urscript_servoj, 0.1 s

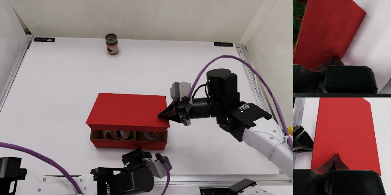R joints 22 70 47 -13 -58 -38, 236 -65 188, 7 94 -32, 100 -4 9, 0. L joints -82 92 32 19 -41 15, 166 0 39, 73 -46 -50, -68 -41 -61, 3. Camera -1 5 702, 51 -4 -86, -2 -100 4
servoj([0.3898, 1.2259, 0.8191, -0.2318, -1.0150, -0.6579]) # right
rq_move(255) # right
servoj([-1.4254, 1.5990, 0.5499, 0.3328, -0.7076, 0.2608]) # left
rq_move(247) # left

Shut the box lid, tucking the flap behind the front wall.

servoj([0.4133, 1.2109, 0.7393, -0.2414, -0.9729, -0.6335]) # right
rq_move(248) # left
